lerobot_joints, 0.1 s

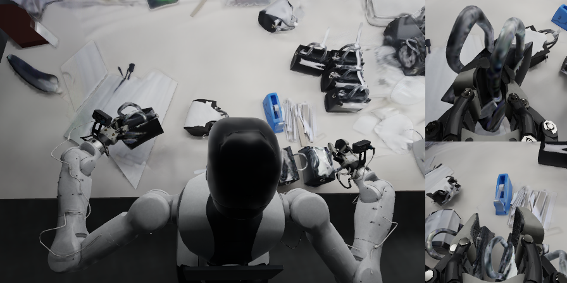R joints -154 -56 160 -118 -1 -44 25, 275 -467 338, 89 39 -24, 33 -91 -24, 43. L joints 155 -32 -158 -115 11 -39 -17, 368 421 375, 78 -51 -35, -54 -84 4, 12. Camera -45 52 1327, 32 0 -95, -1 -100 0
{"right_j1.pos": -154.4, "right_j2.pos": -55.9, "right_j3.pos": 160.0, "right_j4.pos": -118.2, "right_j5.pos": -1.2, "right_j6.pos": -44.0, "right_j7.pos": 25.1, "right_grip.pos": 36, "left_j1.pos": 154.8, "left_j2.pos": -32.4, "left_j3.pos": -157.8, "left_j4.pos": -114.5, "left_j5.pos": 10.9, "left_j6.pos": -39.0, "left_j7.pos": -16.9, "left_grip.pos": 10}

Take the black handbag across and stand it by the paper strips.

{"right_j1.pos": -152.3, "right_j2.pos": -50.7, "right_j3.pos": 159.5, "right_j4.pos": -122.2, "right_j5.pos": 0.0, "right_j6.pos": -41.6, "right_j7.pos": 27.7, "right_grip.pos": 35, "left_j1.pos": 150.9, "left_j2.pos": -29.8, "left_j3.pos": -156.6, "left_j4.pos": -118.4, "left_j5.pos": 8.5, "left_j6.pos": -38.8, "left_j7.pos": -20.6, "left_grip.pos": 0}
